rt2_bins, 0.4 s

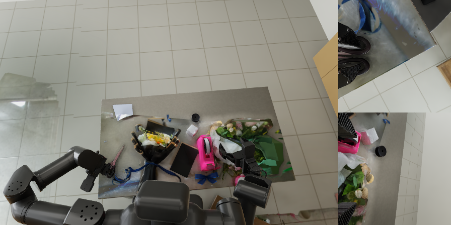R 379 -330 200, 79 23 -57, 28 -96 0, 105. L 246 332 22, 1 0 -100, 40 92 0, 26. Camera 51 -19 1324, 40 0 -92, 1 -100 0

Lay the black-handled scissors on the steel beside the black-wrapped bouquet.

0 128 128 128 128 128 128 0 128 128 128 128 130 127 154
